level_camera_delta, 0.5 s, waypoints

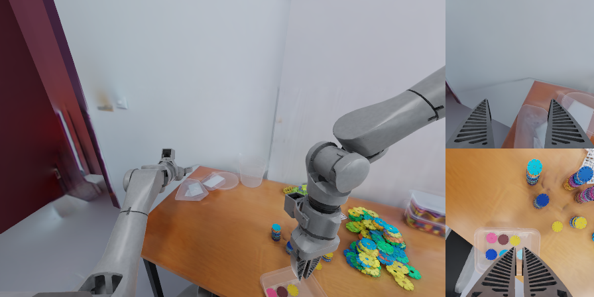R 208 505 288, 1 100 -1, 96 0 29, 12. L -216 467 747, -2 47 88, 100 1 2, 119. Base. Camera 584, 0 43 90, 100 0 0

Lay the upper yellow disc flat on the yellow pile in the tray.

R571501578469468485519 B500500500
